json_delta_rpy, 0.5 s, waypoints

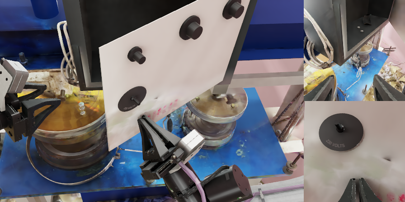R 99 -23 514, 61 54 58, 67 -74 -2, 4. L 159 163 522, 62 -75 -22, -77 -64 1, 45. Camera -248 2 970, 66 -6 -75, -5 -100 5

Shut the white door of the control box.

{"right": {"position": {"x": 70.1, "y": 36.5, "z": -5.2}, "rotation": {"roll": -10.1, "pitch": 8.5, "yaw": -21.3}}, "left": {"position": {"x": -0.1, "y": 0.0, "z": 0.0}, "rotation": {"roll": 0.0, "pitch": -0.1, "yaw": 0.0}, "grip": 0.51}}
